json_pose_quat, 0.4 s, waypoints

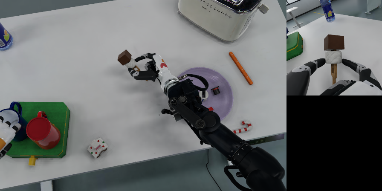R 595 -38 86, 43 85 -29, 81 -51 -28, 32, tips -8 104 204, -9 159 209, -16 119 145, -37 124 145, -55 128 144. L 392 307 183, 25 -1 -97, 73 -65 20, 32, tips -16 118 185, -11 178 186, 1 134 131, 21 141 129, 39 150 128. Camera 148 9 948, 37 -7 -93, -18 -98 0
{"right": {"position": [0.595, -0.038, 0.086], "rotation": [0.383, -0.740, -0.313, -0.456], "gripper": 0.032, "thumb": [-0.008, 0.104, 0.204], "index": [-0.009, 0.159, 0.209], "middle": [-0.016, 0.119, 0.145], "ring": [-0.037, 0.124, 0.145], "little": [-0.055, 0.128, 0.144]}, "left": {"position": [0.392, 0.307, 0.183], "rotation": [0.059, 0.902, 0.412, 0.113], "gripper": 0.032, "thumb": [-0.016, 0.118, 0.185], "index": [-0.011, 0.178, 0.186], "middle": [0.001, 0.134, 0.131], "ring": [0.021, 0.141, 0.129], "little": [0.039, 0.150, 0.128]}}

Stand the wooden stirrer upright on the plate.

{"right": {"position": [0.603, -0.041, 0.100], "rotation": [0.455, -0.723, -0.179, -0.487], "gripper": 0.000, "index": [-0.009, 0.160, 0.209]}, "left": {"gripper": 0.038}}
